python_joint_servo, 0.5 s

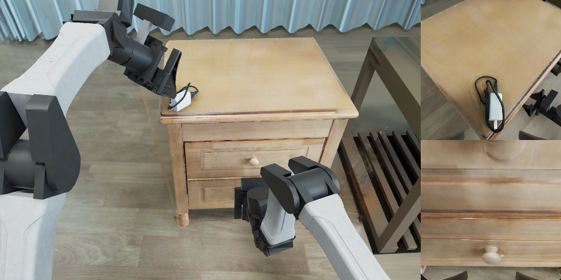R joints 19 173 80 69 16 7, 514 -131 72, 92 2 -40, 2 -100 0, 66. L joints -10 132 134 -50 26 25, 552 108 482, 52 -53 -67, -70 -71 2, 74. Camera -99 13 928, 73 -2 -69, -3 -100 0
right.servo_j([0.329, 3.017, 1.393, 1.199, 0.283, 0.122])
right.gripper.move(0.066)
left.servo_j([-0.166, 2.310, 2.344, -0.868, 0.457, 0.428])
left.gripper.move(0.074)

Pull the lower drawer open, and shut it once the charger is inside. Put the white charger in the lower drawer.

right.servo_j([0.314, 3.065, 1.517, 1.156, 0.277, 0.110])
right.gripper.move(0.060)
left.servo_j([-0.219, 2.531, 2.684, -0.956, 0.420, 0.382])
